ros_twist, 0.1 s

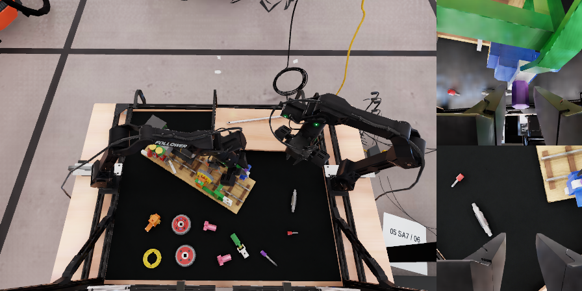R 25 -230 219, -37 23 -90, 65 75 -7, 24. L 29 -82 95, -17 -60 -78, 96 -29 1, 22. Camera -297 6 1043, 41 1 -91, 1 -100 -1

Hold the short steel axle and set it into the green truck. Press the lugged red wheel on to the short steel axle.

right_twist: {linear: {x: 0.000, y: 0.000, z: 0.000}, angular: {x: 0.00, y: 0.00, z: 0.00}}
right_gripper: {position: 0.023}
left_twist: {linear: {x: 0.004, y: 0.006, z: 0.003}, angular: {x: 0.00, y: 0.00, z: 0.00}}
left_gripper: {position: 0.020}
